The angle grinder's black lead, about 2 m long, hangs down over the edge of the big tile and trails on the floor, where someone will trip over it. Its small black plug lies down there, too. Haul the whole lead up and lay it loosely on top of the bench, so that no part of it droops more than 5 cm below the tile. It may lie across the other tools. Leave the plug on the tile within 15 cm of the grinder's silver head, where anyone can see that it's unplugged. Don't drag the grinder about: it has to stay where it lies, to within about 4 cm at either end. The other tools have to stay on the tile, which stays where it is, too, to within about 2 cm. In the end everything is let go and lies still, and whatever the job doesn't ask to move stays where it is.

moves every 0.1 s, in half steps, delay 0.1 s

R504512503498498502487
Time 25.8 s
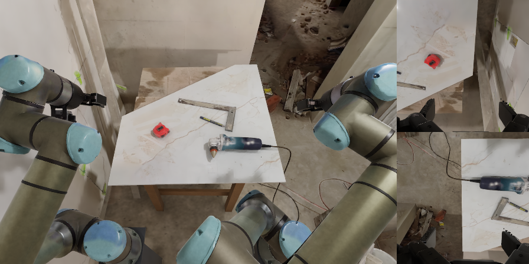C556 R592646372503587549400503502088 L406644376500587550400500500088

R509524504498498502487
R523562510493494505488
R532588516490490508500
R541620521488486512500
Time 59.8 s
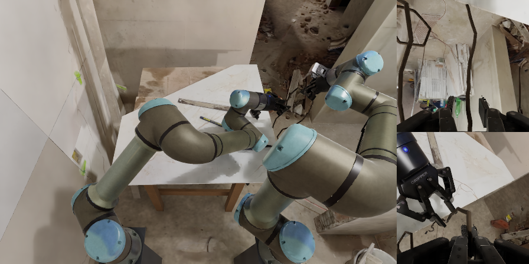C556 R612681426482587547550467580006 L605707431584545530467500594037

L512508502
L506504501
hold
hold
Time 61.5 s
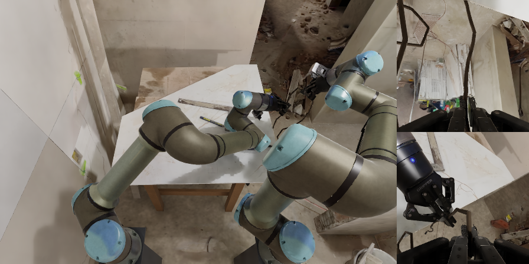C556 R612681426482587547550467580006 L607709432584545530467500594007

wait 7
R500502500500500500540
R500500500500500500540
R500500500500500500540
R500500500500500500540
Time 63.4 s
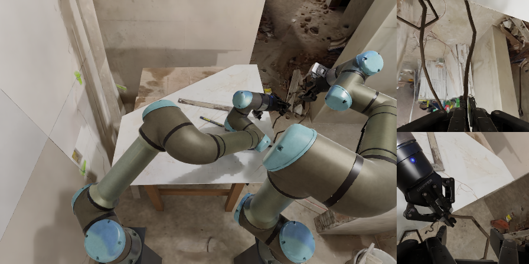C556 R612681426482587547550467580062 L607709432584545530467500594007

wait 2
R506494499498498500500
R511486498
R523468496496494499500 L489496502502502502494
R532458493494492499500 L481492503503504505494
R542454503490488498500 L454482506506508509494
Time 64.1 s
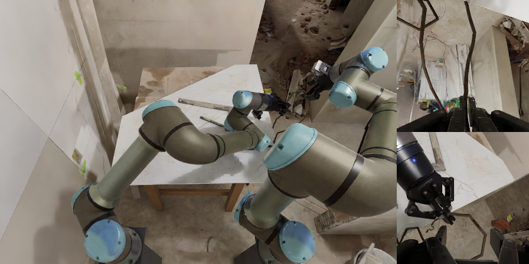C556 R614677426481587545547468582062 L606709432584546529467500594007

R544464514488486498500 L433472509508510512494
R539492533487482496500 L402460513513514519494
R529518542487482496500 L387454517515516521494
R516542549487482496500 L373448518518518524494
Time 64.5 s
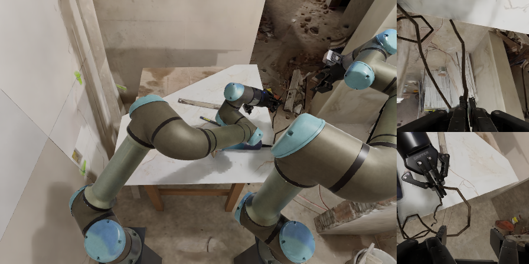C556 R622672429479591536539473588062 L593705434581552526475491596007

R510548548486484498500 L369450517516518523494
R502552545488484498500 L367450515518520526494
R501554543488486498500 L369450517518520526494
R493558539489486496500 L369450515519522528494
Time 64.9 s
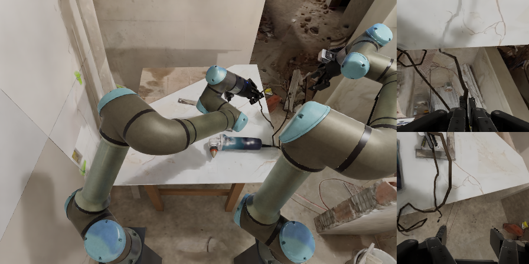C556 R623680438477594527529480594062 L569697437575562523489478597007

R491562537489486496500 L369450515519522528494
R485564530491486496500 L370450513519522528494
R481564525490486498500 L372452514519522528494
R474564518490488498500 L372452514521522530494
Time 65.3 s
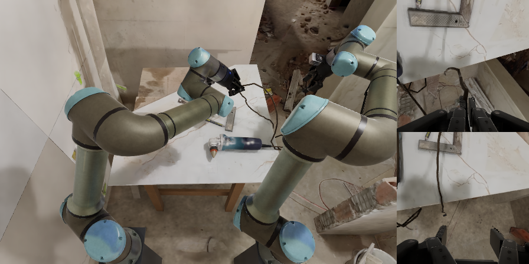C556 R621691444477596519520486597062 L546689440566572521508466594007

R471564513490488498500 L372454514521524532494
R467564504490490498500 L374450514523524532494
R464564500490490498500 L374450514523524530494
R461562493492490499500 L376450514523524530494
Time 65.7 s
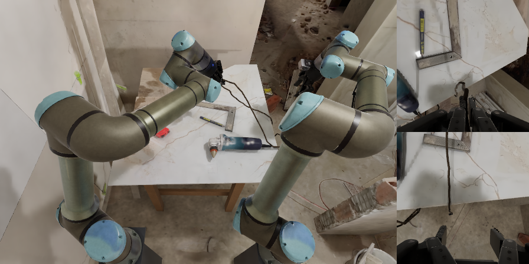C556 R615702447477597511513492599062 L522681442553582522529458586007

R459560491492490497500 L374452514523524532494
R460556487492490497500 L376452512523526532494
R460552487492492499500 L374452512523526532494
R464544485494492499500 L382454512521524530494
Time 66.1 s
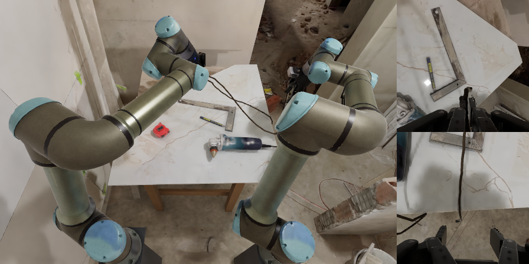C556 R608712445479598505506496600062 L500673444539588526551455573007

R468538486494494499500 L390456511519522530494
R475530490496494499500 L411464509516518523494
R481526491496496499500 L426468507513514519494
R489518494 L451480503510508512494
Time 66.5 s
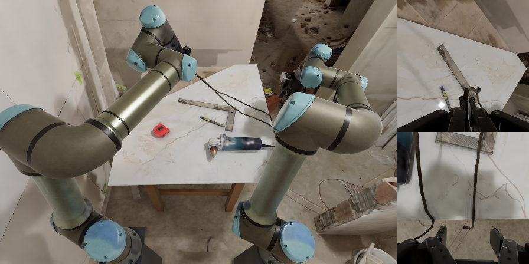C556 R602718443479598502502499600062 L481666446528591532568458560007

R493514495 L465486502506506509494
R496508497 L484492501
R498506498 L492494501
L498494500
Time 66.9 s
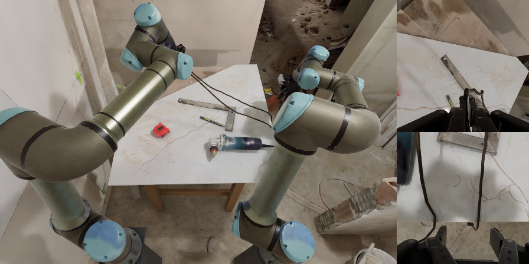C556 R601720442479598501502500600062 L476665447524591534572460556007

L498496500
hold
hold
hold
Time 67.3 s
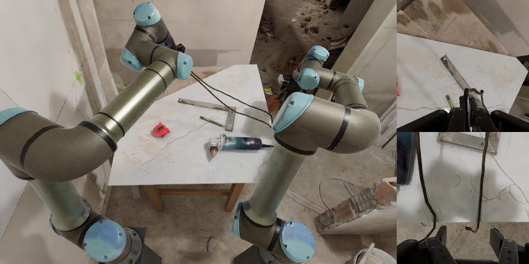C556 R601720442479598501502500600062 L475664447524591534572459556007

hold
hold
hold
hold
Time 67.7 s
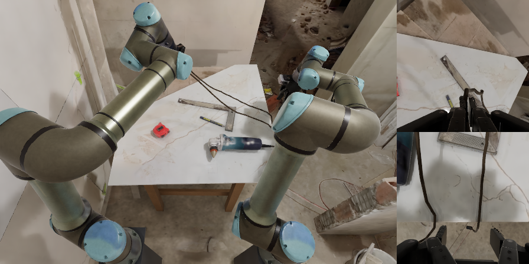C556 R601720442479598501502500600062 L475664447524591534572459556007

hold
hold
R495510507500498500474
R492518513500498500474
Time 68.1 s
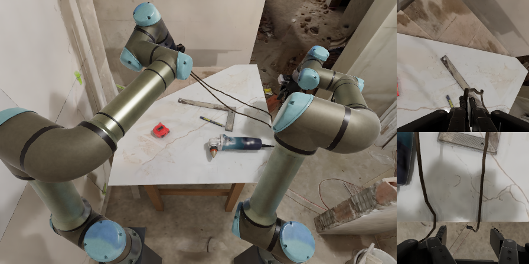C556 R601721442479598500502500600061 L475664447524591534572459556007

R481542529500498500475
R475556538500500500491
R468574541
R465578536
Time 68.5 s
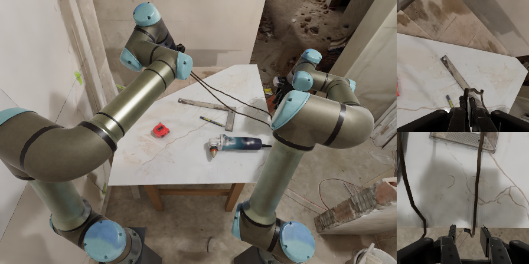C556 R598729447479598500501500600036 L475664447524591534572459556007

R465578524
R465574514
R473560505
R475552504
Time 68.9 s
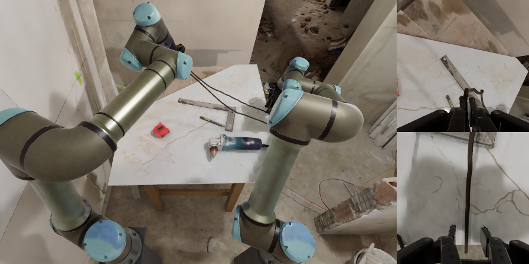C556 R592743451479598500501500600036 L475664447524591534572459556007

R484534501
R488522500
R496508501
R498504502
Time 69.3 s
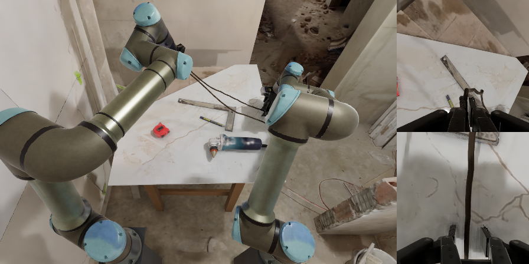C556 R589749451479598500501500600036 L475664447524591534572459556007

hold
hold
hold
R498498502500500500464
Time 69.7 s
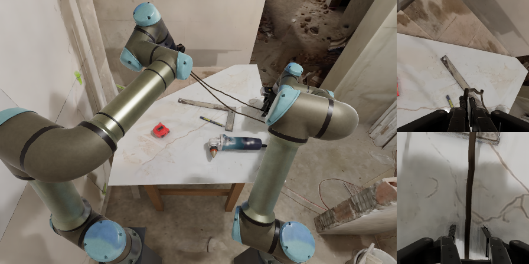C556 R589749451479598500501500600036 L475664447524591534572459556007

R498498502500500500464
R500500500500500500466
R500500500500500500481
R500500500500500500494
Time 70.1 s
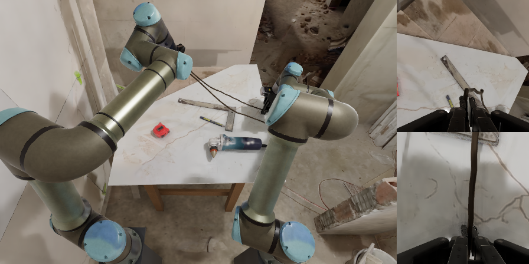C556 R589749451479598500501500600006 L475664447524591534572459556007

R500500498500500500494
R500500498500500500494
hold
hold
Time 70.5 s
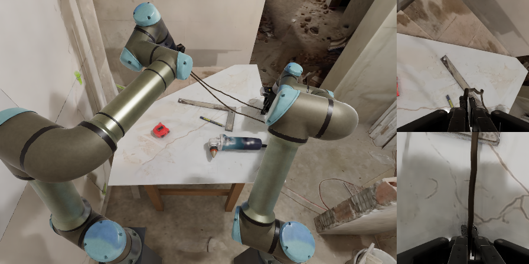C556 R589749451479598500501500600006 L475664447524591534572459556007

hold
hold
hold
hold
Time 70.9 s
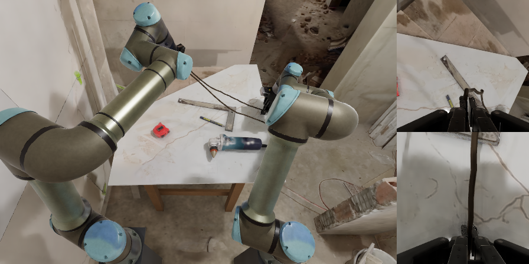C556 R589749451479598500501500600006 L475664447524591534572459556007

R500486500
R502472500
R506434501504502501494
R510404502506502499494
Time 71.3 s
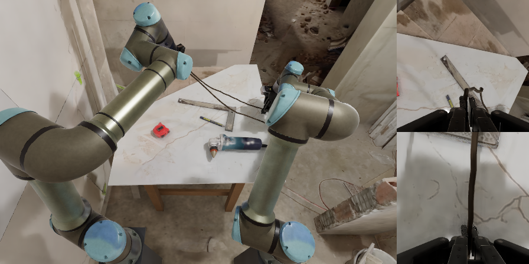C556 R589746451479598500501500600006 L475664447524591534572459556007

R518368503510504500494
R522356504512504500494
R530346503516506503494
R530348503518506501494
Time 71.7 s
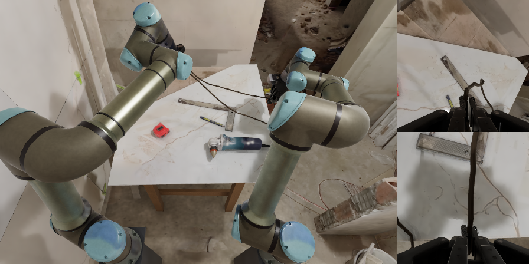C556 R592723451479597507503494600007 L475664447524591534572459556007

R534346502518508501494
R532346504520508502494
R530346503520508502494 L498500498
R526348503520506502494 L495500495
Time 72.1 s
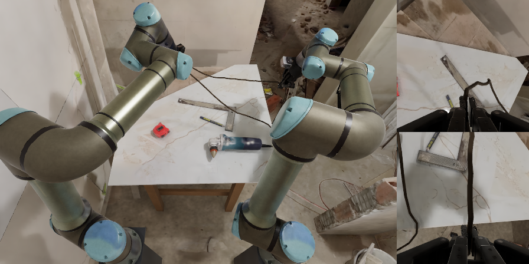C556 R598695452478596520508482598007 L475664447524591534572459556007

R518346501520506502494 L490500488498498498494
R514346502520508502494 L487500483
R500348502520510503494 L482502476496498497494
R491352503518510503494 L479502472
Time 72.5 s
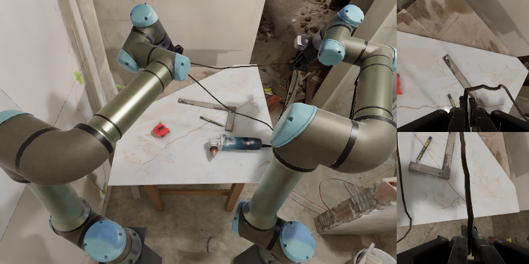C556 R601667452479592533513470594007 L473664445525591534571459557007

R475370502513512504494 L472504465496498497494
R467388502511514506494 L469504460496496497494
R451420501506516509494 L462506453494496497494
R443436500505518509494 L460506448494496497494
